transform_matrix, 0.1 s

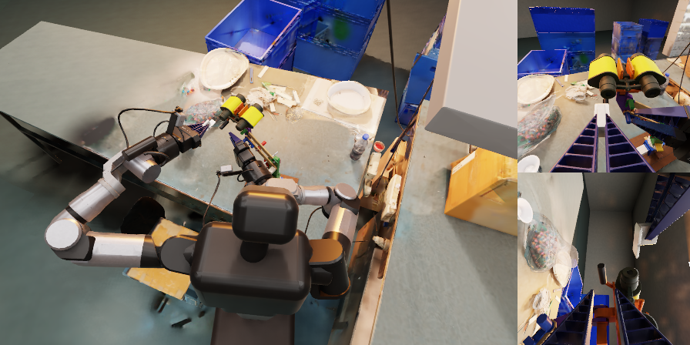R 453 124 361, 77 63 -3, -2 7 100, 29. L 452 210 423, 80 -56 -22, -56 -83 6, 10. Camera -172 -22 1221, 49 3 -87, 8 -100 1
right matrix: -0.633 -0.022 0.774 0.453 0.771 0.070 0.633 0.124 -0.068 0.997 -0.028 0.361; gripper: 0.029
left matrix: 0.210 -0.561 0.801 0.452 -0.076 -0.826 -0.558 0.210 0.975 0.056 -0.217 0.423; gripper: 0.010

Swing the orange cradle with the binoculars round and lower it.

right matrix: -0.612 -0.036 0.790 0.457 0.787 0.079 0.612 0.128 -0.084 0.996 -0.019 0.358; gripper: 0.028
left matrix: 0.210 -0.560 0.801 0.452 -0.076 -0.826 -0.558 0.210 0.975 0.056 -0.217 0.423; gripper: 0.000
